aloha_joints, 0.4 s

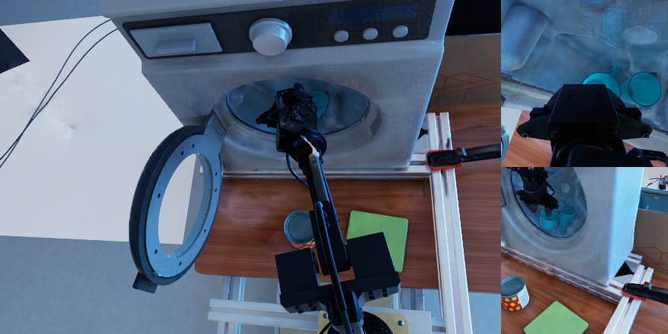R joints 16 5 20 23 32 -17, 360 139 176, 47 34 -81, 34 -92 -19, 33. Camera -1 -2 824, 36 26 -90, 11 -97 -23
[0.273, 0.083, 0.344, 0.406, 0.561, -0.301, 0.65]

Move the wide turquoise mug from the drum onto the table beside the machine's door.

[0.300, 0.170, 0.317, 0.423, 0.514, -0.315, 0.00]
